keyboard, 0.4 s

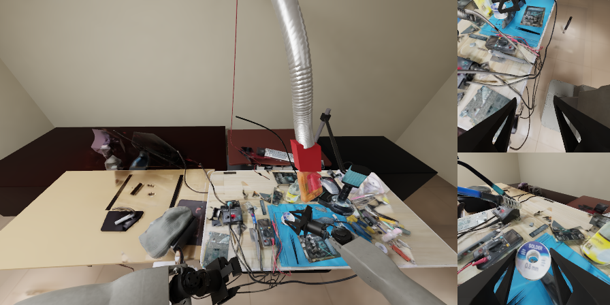R 304 723 394, -73 34 59, 63 0 78, 56. L 21 691 151, 66 72 23, 33 1 -94, 63. Base. Camera 814, 1 63 78, 100 -1 0

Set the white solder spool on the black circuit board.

R> d71 r2 s48 k1 e1 l2 x41
